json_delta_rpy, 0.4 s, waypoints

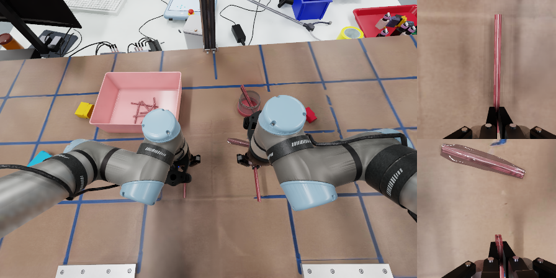R 400 -137 87, 0 0 -100, 1 -100 0, 7. L 421 101 32, 0 0 -100, -1 100 0, 5. Camera 221 -17 704, 41 4 -91, -2 -100 -5

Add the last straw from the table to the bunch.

{"right": {"position": {"x": 0.0, "y": 0.0, "z": 0.1}, "grip": 0.03}, "left": {"position": {"x": -2.9, "y": -9.0, "z": -18.0}, "rotation": {"roll": 0.0, "pitch": 0.1, "yaw": -0.1}, "grip": 0.00}}
